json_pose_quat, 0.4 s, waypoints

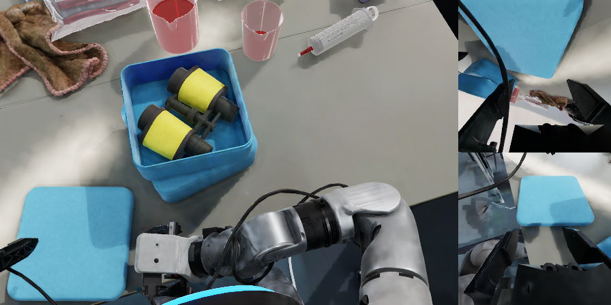R 178 105 48, 19 80 -57, 97 -23 1, 68. L 247 292 81, 44 -37 -82, 25 93 -28, 82. Camera 87 -9 667, 36 -8 -93, -23 -97 0
{"right": {"position": [0.178, 0.105, 0.048], "rotation": [0.287, -0.692, -0.552, -0.366], "gripper": 0.068}, "left": {"position": [0.247, 0.292, 0.081], "rotation": [0.246, 0.088, 0.950, -0.169], "gripper": 0.082}}

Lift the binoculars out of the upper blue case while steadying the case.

{"right": {"position": [0.168, 0.103, 0.065], "rotation": [0.294, -0.687, -0.555, -0.367], "gripper": 0.067}, "left": {"position": [0.242, 0.294, 0.089], "rotation": [0.231, 0.083, 0.955, -0.168]}}
